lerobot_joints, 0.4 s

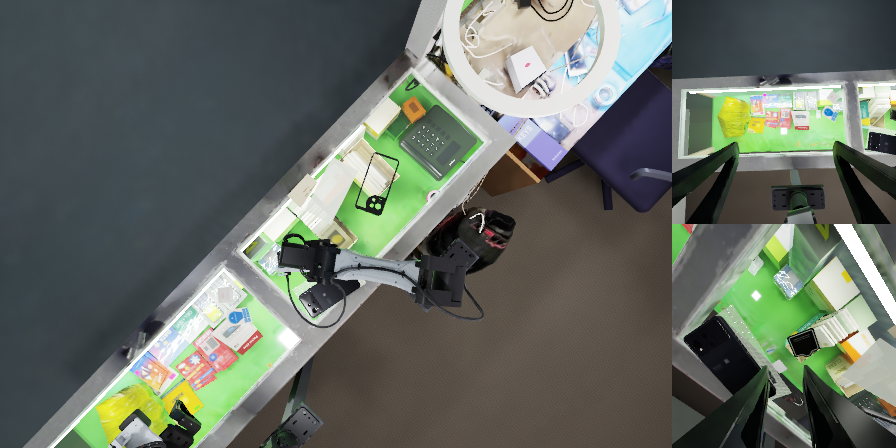R joints 35 102 72 -52 -4 -13, 280 -99 68, 8 14 -99, 75 -66 -3, 38. L joints 12 76 99 -83 6 12, 276 350 311, 50 0 -87, -3 -100 -1, 98. Camera 269 -172 1321, 3 -3 -100, -72 -69 0
{"right_j1.pos": 35.3, "right_j2.pos": 101.5, "right_j3.pos": 72.0, "right_j4.pos": -52.0, "right_j5.pos": -4.0, "right_j6.pos": -13.1, "right_grip.pos": 39, "left_j1.pos": 12.0, "left_j2.pos": 76.4, "left_j3.pos": 98.7, "left_j4.pos": -83.2, "left_j5.pos": 6.0, "left_j6.pos": 11.8, "left_grip.pos": 100}

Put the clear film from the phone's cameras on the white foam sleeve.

{"right_j1.pos": 26.7, "right_j2.pos": 100.8, "right_j3.pos": 70.2, "right_j4.pos": -50.5, "right_j5.pos": -1.6, "right_j6.pos": -6.6, "right_grip.pos": 27, "left_j1.pos": 12.0, "left_j2.pos": 76.4, "left_j3.pos": 98.7, "left_j4.pos": -83.2, "left_j5.pos": 6.0, "left_j6.pos": 11.8, "left_grip.pos": 100}
